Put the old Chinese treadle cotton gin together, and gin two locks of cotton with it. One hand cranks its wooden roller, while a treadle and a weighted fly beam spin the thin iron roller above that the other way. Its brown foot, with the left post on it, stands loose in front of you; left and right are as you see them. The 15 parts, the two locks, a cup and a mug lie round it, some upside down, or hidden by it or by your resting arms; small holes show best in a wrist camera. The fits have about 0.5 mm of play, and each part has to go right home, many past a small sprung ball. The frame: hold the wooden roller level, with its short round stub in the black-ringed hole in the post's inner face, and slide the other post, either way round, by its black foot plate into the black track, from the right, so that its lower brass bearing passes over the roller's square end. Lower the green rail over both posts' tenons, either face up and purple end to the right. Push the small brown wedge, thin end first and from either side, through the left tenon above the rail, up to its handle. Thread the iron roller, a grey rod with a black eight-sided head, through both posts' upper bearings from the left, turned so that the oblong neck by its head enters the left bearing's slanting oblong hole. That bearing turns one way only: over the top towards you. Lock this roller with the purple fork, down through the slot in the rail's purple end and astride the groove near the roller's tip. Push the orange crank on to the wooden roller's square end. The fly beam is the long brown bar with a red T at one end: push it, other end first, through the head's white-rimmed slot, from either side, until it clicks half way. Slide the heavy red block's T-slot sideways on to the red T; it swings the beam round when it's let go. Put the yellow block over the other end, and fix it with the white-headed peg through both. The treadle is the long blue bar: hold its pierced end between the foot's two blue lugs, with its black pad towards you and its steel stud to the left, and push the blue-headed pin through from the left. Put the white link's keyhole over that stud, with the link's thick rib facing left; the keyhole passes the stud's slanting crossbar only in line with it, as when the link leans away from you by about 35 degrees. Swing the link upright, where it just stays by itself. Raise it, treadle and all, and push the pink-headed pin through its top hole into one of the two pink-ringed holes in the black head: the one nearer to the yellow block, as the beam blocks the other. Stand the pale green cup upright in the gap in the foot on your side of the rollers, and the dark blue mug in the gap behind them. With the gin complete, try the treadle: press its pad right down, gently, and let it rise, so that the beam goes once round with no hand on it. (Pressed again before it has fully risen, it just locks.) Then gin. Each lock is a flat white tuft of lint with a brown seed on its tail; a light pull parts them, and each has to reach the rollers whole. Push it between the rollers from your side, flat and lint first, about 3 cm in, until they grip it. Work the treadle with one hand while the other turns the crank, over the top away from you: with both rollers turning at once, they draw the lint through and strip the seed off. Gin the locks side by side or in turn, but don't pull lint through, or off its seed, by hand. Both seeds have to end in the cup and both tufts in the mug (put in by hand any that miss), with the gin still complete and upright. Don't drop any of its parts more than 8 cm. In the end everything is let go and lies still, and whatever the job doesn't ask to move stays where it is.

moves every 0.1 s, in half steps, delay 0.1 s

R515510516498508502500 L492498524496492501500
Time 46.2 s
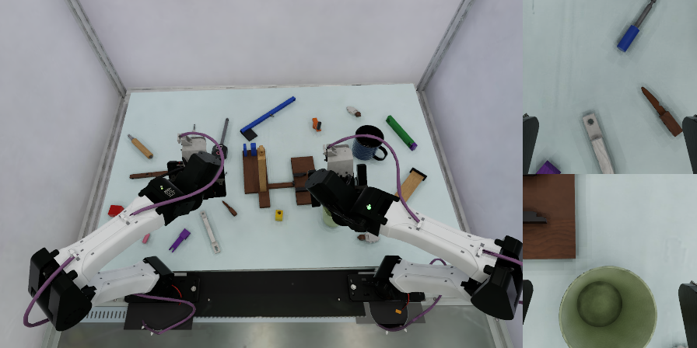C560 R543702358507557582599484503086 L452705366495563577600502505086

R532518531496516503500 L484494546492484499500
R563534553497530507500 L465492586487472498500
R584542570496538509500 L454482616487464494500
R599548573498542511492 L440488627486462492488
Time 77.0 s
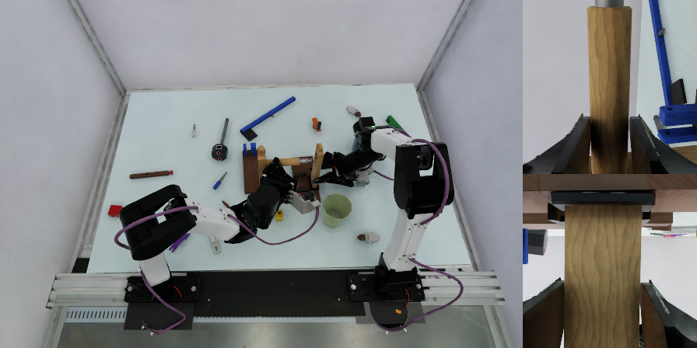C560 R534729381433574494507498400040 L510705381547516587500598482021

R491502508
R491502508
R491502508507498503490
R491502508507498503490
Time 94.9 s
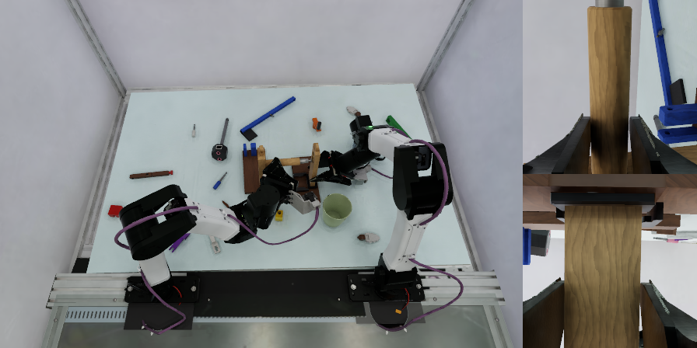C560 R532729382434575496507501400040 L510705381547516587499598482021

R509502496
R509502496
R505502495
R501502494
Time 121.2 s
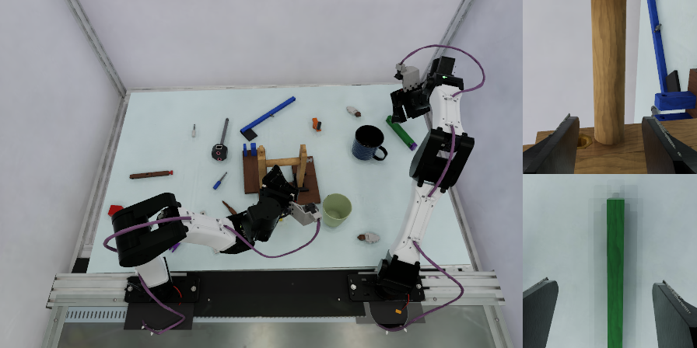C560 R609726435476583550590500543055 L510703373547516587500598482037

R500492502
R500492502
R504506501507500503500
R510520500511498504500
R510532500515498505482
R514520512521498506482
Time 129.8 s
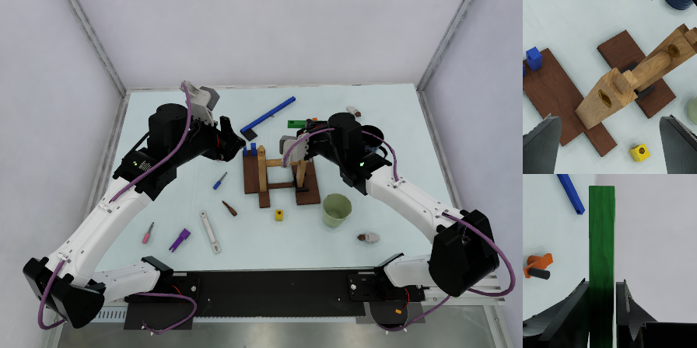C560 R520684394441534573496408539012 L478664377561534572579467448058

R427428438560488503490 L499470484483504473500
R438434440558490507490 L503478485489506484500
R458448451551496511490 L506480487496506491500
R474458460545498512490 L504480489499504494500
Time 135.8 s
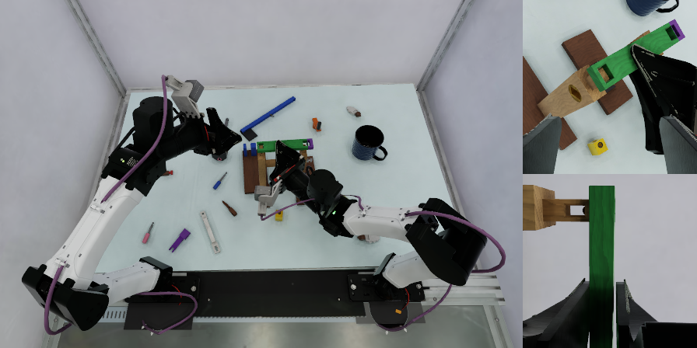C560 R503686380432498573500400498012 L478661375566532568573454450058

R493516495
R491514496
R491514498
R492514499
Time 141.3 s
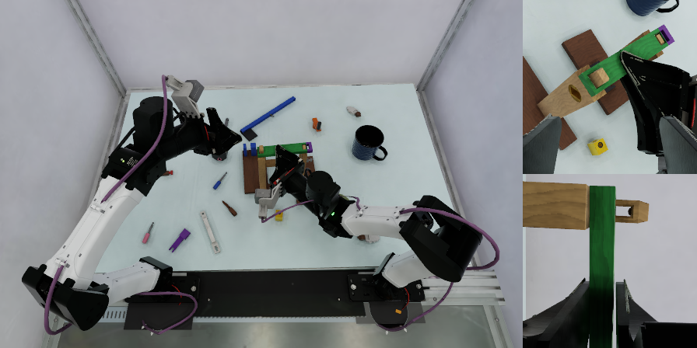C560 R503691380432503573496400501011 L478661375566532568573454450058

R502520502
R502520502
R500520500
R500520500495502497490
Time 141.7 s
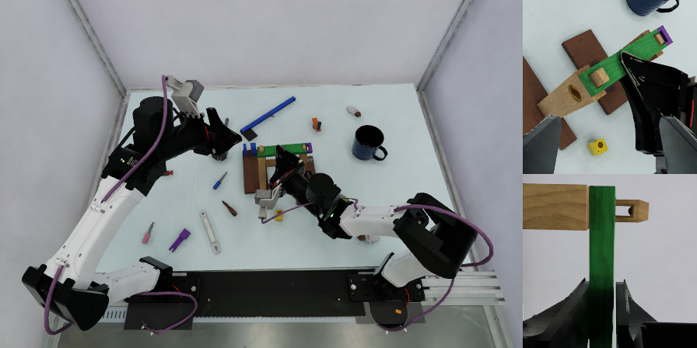C560 R503692380432500573499400499011 L478661375566532568573454450058

R500520500495502495490
R502520502495502495490
R502520502495502495490
R502520502495502495490
R500520500495502495490
R500520500495502495490
R500520500495502495490
R502520502495502495490
R502520502495502495490
R500520500495502495490
R500520500495502495490
R500514500495500497490
R500506502498500498490
R500506502498500498516
R498506500498500498516
R498508500498500498514
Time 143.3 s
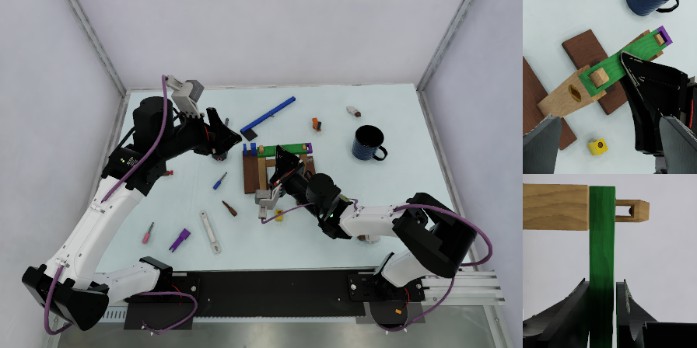C560 R503693380431501573498400499019 L478661375566532568573454450058

R500494500
R500492500
R500492500
R500492500
R508492478
R517494458
R525494438
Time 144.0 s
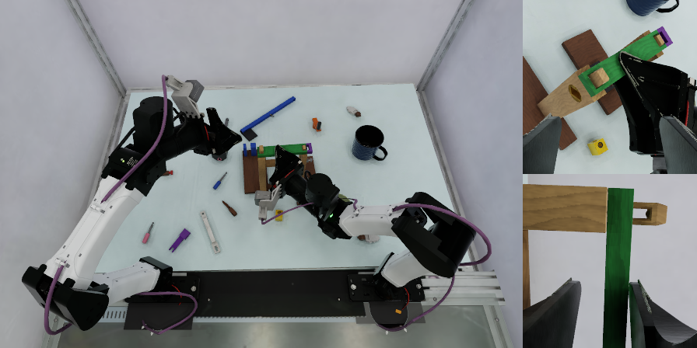C560 R503694379431502573497400500027 L478661375566532568573454450058

R533494425498502502500
R533492439493506505500 L500516500488496500500
R537488459487510508500 L502532498476490502500
R540466486487518517500 L504554497464482503500
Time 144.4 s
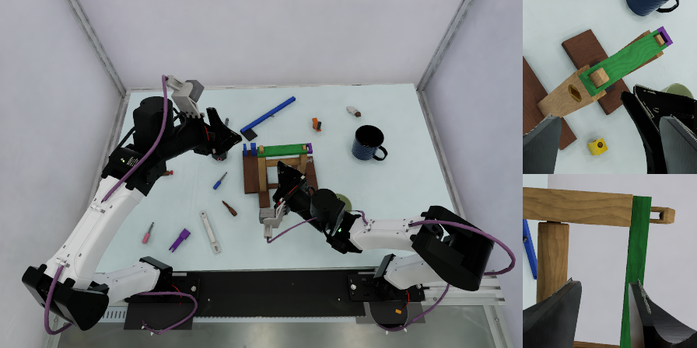C560 R505698367429510569492401505027 L478662375565533568574452452058

R542456498486522521500 L501566494454474504500
R544454506482522524500 L500570490452470505500
R541450511482524526500 L494570489450466507500
R537440513483524528508 L490572488451462509500
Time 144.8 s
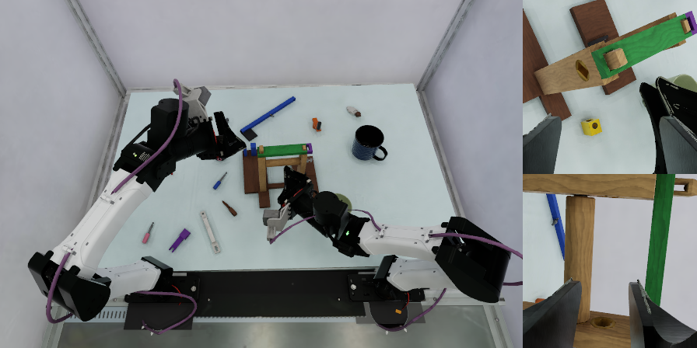C560 R510700366434519573493402519027 L479674375557550566580446472058

R534428516483524532508 L490572488453460511500
R536424518484524534511 L489570486456458514500
R539426521484526534505 L487568484458456516500
R545430524484528534508 L485570483463454519500
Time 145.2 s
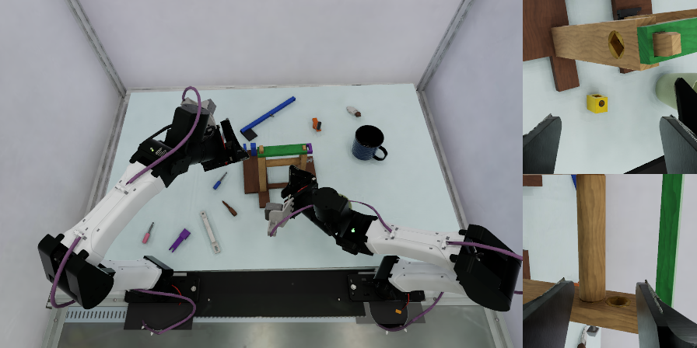C560 R514699366439526575499405532039 L479687373542568560586449498058

R547432524484530534500 L481570483465452521500
R551432521484530534507 L478572482470452526500
R550428519484530534500 L474576480471450530500
R552428519484532535508 L469578477476450535500
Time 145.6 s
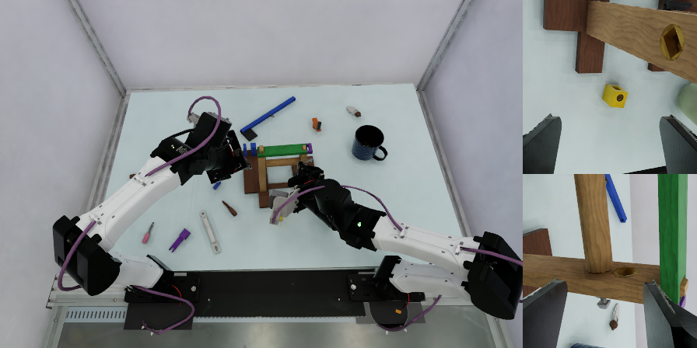C560 R519698367445533577508411545046 L478700370523581555589459522058

R554430516484532535506 L465580476481448538500
R558434516482534536509 L459578477487448541500
R560436515482536536505 L455578476492450544500
R562438515483538538506 L449580475499452549500
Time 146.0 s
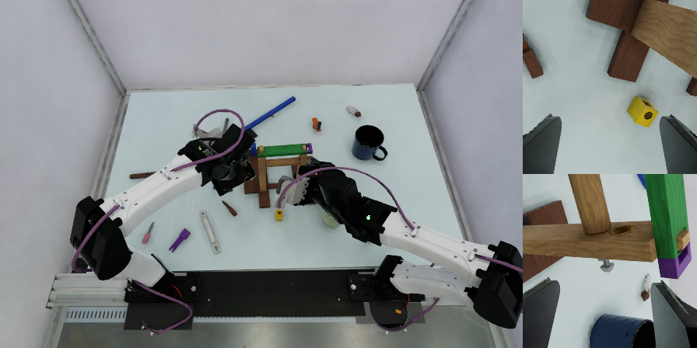C560 R527697368454541578522420555056 L477711366500587550587475543058

R563440513481540540500 L444582474504454554500
R565446512481540540500 L442578474515458556500
R563446513481542542500 L441572478521462557500
R561450513481542542500 L442554482524470551500
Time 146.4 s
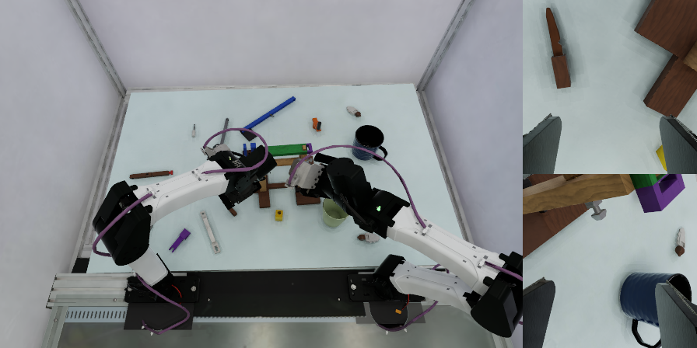C560 R537697369465550579541432561059 L475724362474583550582492557058

R559452513483542542500 L445538490524476544500
R558456516483542542500 L448514495520482533500
R554460518485540541500 L455498498515488526500
R553464523485540539500 L457490498508494521500
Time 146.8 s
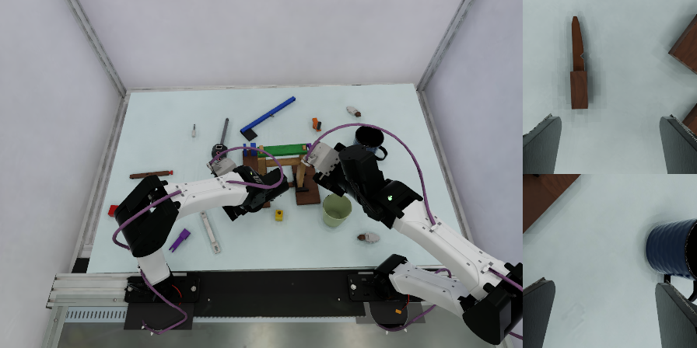C560 R547697369475559577562449560059 L472730361461575554577495564058

R551466525487540539500 L460488495504496520500
R550468527489540539500 L462490493502498520500
R550468529491540538500 L462490491500500520500
R553468533493540538500 L466492490499500518500
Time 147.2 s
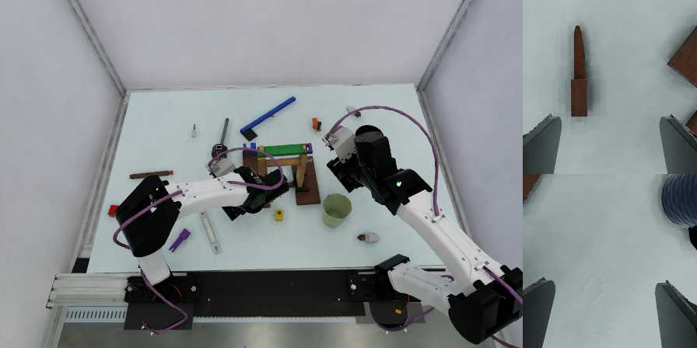C560 R556700370483568571579467551059 L471729362458572555576494565058

R554466537495540538500 L472496491499502514500
R554466539499540539500 L482498491498500511500
R554466539501538538500 L491498494497500507500
R548464538504534534500 L497498496
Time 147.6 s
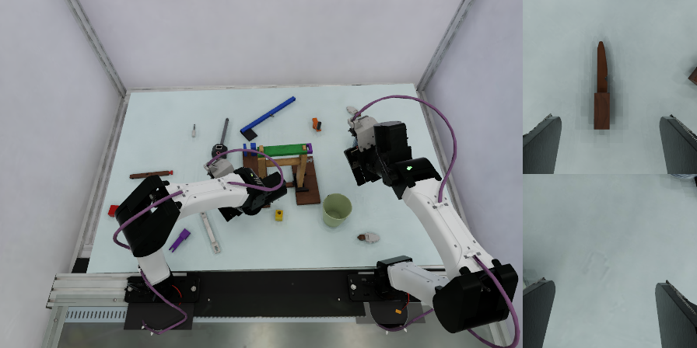C560 R566702372488575565593486534059 L467729361453569555576500565058

R541462537507528529500 L502498500
R529458537512520522500 L507500503
R523456534515516517500 L507500505
R514452534520510510500 L507500505
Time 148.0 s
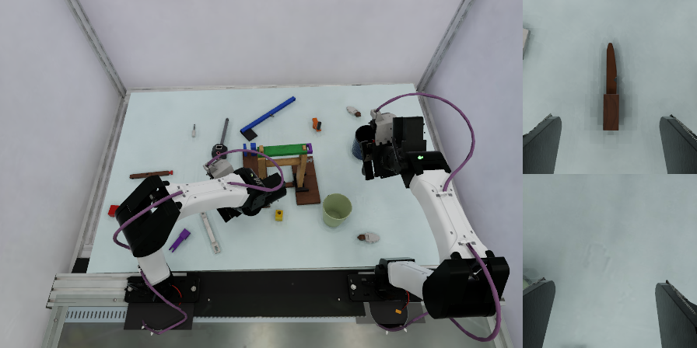C560 R572704373488579561598499521059 L466729360452569554576502565058

R508448533521506506500 L507498505
R506448533523504502500 L509498504
R508448533524502500500 L507498503
R508448533524502500500 L504500501
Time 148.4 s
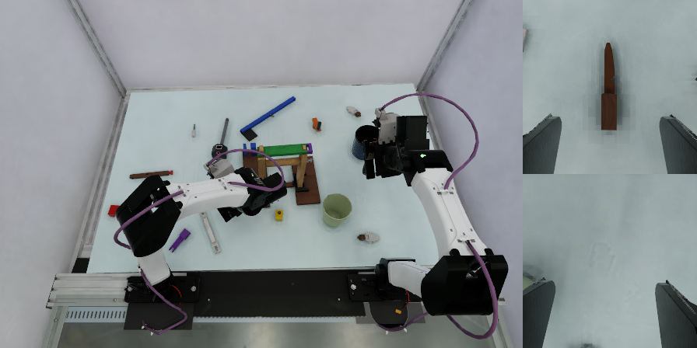C560 R572704373487579560598501520059 L467728361453569554576501565058

R510448533524502500500
R508450533522502500500
R507460527520502498500
R503472518516500499500
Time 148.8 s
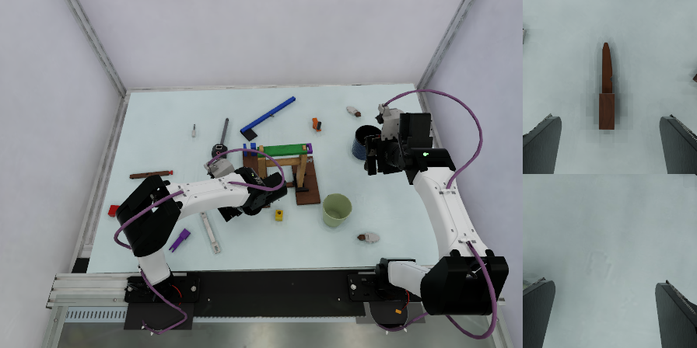C560 R573700376487575565598501519059 L467728361453569555576501565058

R502484510510500498500
R501492504
hold
R502506498
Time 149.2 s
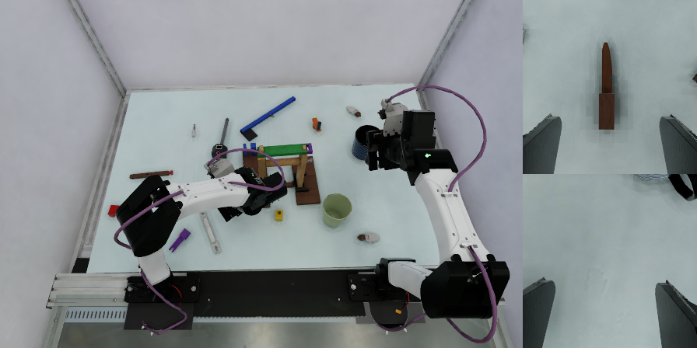C560 R573697378487571569598500519059 L467728361453569555576501565058

R502506498
R502506498
R502506498
R502506498
R500506498
R500506498
R500506498
R500506498 L499520494500500500481
R500506498 L500534490500500500481
R500506498 L497544486500500500486
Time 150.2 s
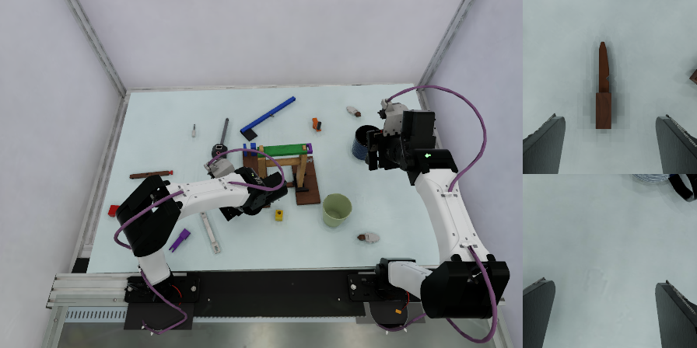C560 R573697378487571569598500519059 L467729361453569555576500565047

R500506498 L497548486
R500506498 L498544490
R500506498 L501538494
R500506498 L499530496
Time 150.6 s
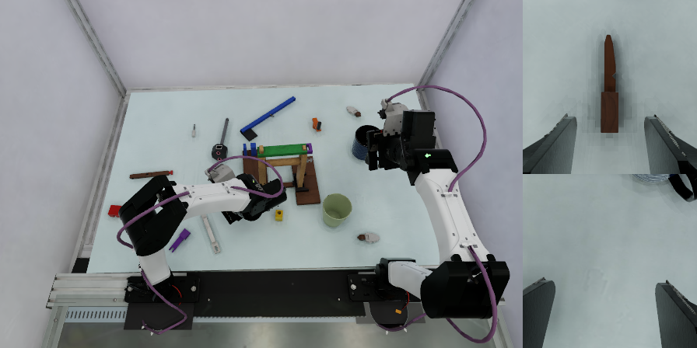C560 R573697378487571569598500519059 L467735360453569555576500565040

R500506498 L499528496
R500506498 L497528494
R500504498 L497530494
R500504498 L495532493
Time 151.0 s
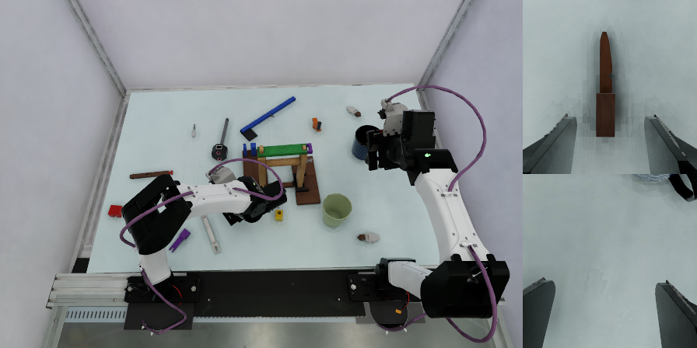C560 R573698378487572569598500519059 L467737360454569555576499565040

R500504498 L497524494
R499504496 L495518493
R500504498 L495512495
R500502498 L495512493
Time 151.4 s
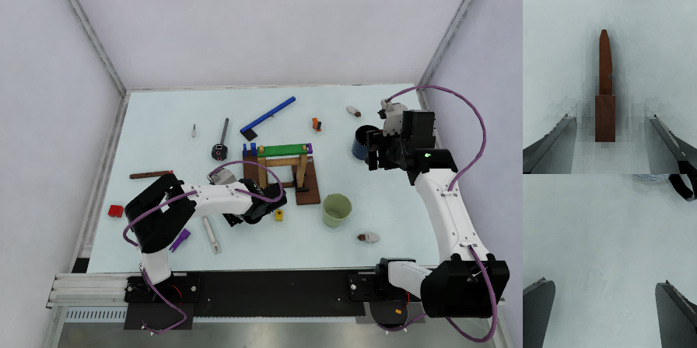C560 R573698378487572569598500519059 L467739360454569555576499565040

R500502498 L493510493
R500504498 L492510491
R500502498 L493510493
R500502498 L497506494
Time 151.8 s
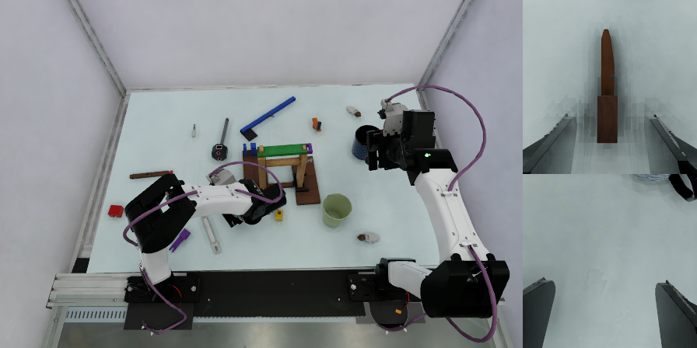C560 R573698378487572569598500519059 L467740359454569555576499565040

L500504498
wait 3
L500504502
L501508504
L501508504502500498460
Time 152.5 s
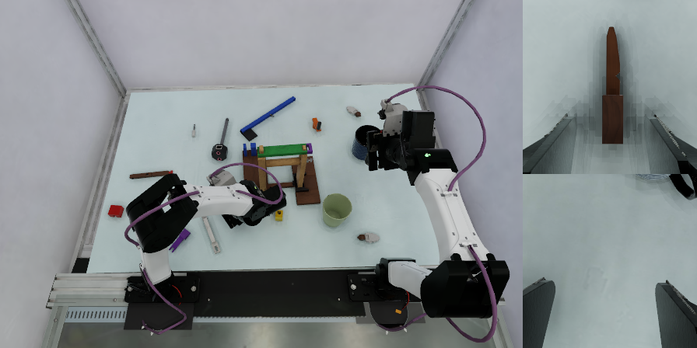C560 R573698378487572568598500519059 L467741359453569555576500565040

L500506502500500498460
L498502502500500500474
L498502500500500500490
L498502500500500500490
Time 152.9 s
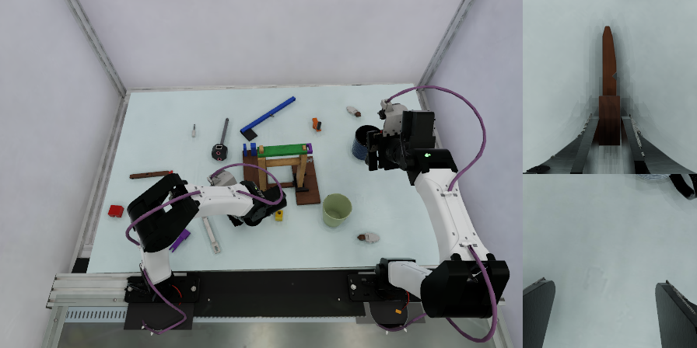C560 R573698378487572568598500519059 L467741359454569555576500565011

L498502500500500500490
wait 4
R477488506501496504500 L500476500
R456472514499494508500 L500450500
R421448523501492516500 L505420503503500483490
R396418533502490522500 L512392508507498470490
R380396534507492525500 L525382516512500455490
R375394527505494528500 L526390518515502450490
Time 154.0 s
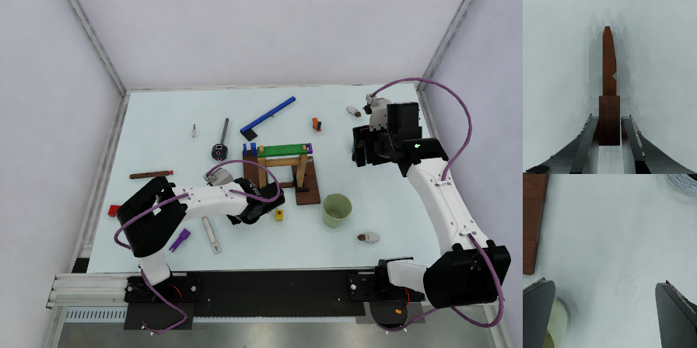C560 R558692381477572565596506528059 L468732359461572557575489565011

R372404512499496529500 L527412515515504450490
R374412503495496529500 L531428513517508450490
R375414493493498530500 L534438508519510450490
R375416485493498530500 L540438507523512449490
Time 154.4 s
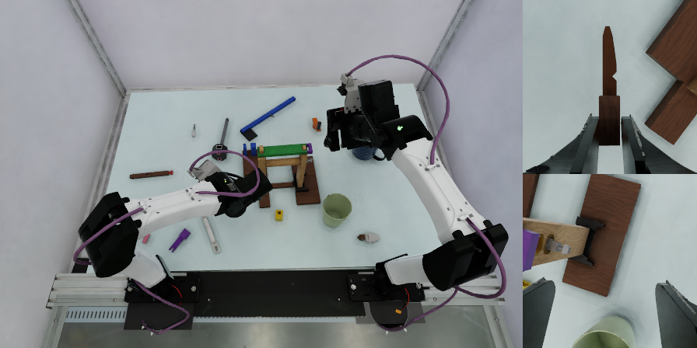C560 R537681383463570561592517536059 L471722360479575562571468562011

R373418473491496528500 L548436507527512446490
R374418468491496528500 L552436507529512446490
R388424464491498526500 L558438504529514446490
R400432464490500524500 L561438501530514444490
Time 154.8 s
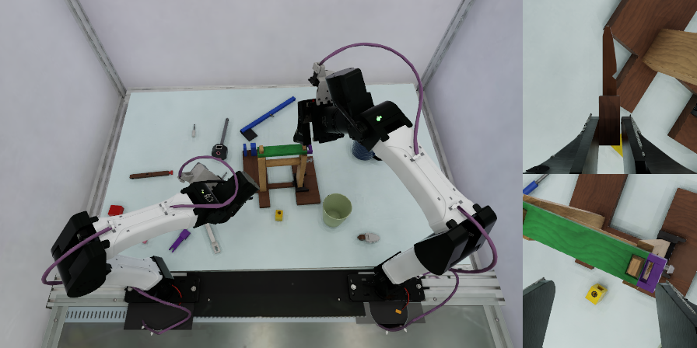C560 R519672379452568556587528541059 L474718360496572570565449556011

R429446468491502518500 L563440500531516446490
R447452477493504516500 L563438500529514446490
R473464489496506511500 L562436505527514448490
R489470496499508508500 L560434505527512450490
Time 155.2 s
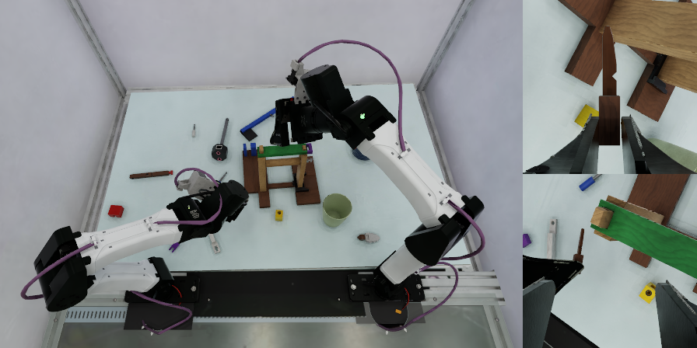C560 R506667373445567550583536543059 L480715358515563576555431547011

R498472500501508508500 L556434506526512452490
R501472504503506508500 L554432504526512454490
R501472506505506507500 L550430507526512456490
R501470504505504507500 L548428505525512459490
